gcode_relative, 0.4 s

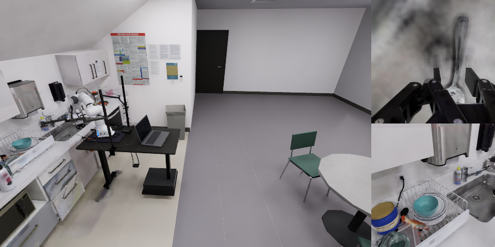R 525 -346 -103, -1 -2 -100, 74 67 -2, 39. Camera -1224 1974 1231, 6 -89 -45, -100 -6 0

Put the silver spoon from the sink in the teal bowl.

G91 G1 X0.1 Y-0.1 Z1.0 A0.1 B-0.1 C0.1 S39.8
